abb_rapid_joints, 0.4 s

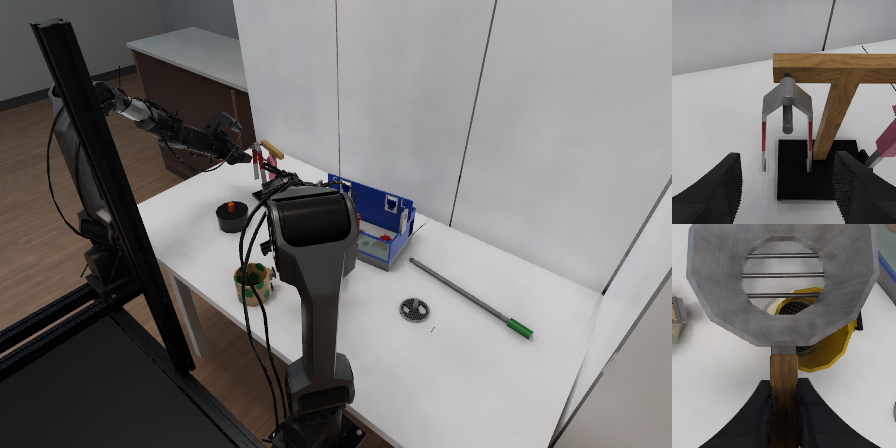R joints 54 90 -55 -18 45 11, 236 -72 143, 32 9 -94, 77 -60 21, 15. L joints 18 94 -45 76 -26 -56, 424 337 158, 79 -21 -57, -25 -97 0, 55. Camera -252 -534 764, 61 48 -63, 62 -78 0
T_ROB_R: MoveAbsJ [54.0,89.6,-54.9,-18.1,44.9,10.5], vmax, fine, tool0;
T_ROB_R: g_MoveTo 14.9;
T_ROB_L: MoveAbsJ [17.7,93.6,-45.3,76.3,-26.1,-56.0], vmax, fine, tool0;
T_ROB_L: g_MoveTo 55.0;

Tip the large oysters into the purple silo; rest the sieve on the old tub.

T_ROB_R: MoveAbsJ [67.2,80.0,-45.7,-5.4,38.5,8.6], vmax, fine, tool0;
T_ROB_R: g_MoveTo 0.0;
T_ROB_L: g_MoveTo 53.8;
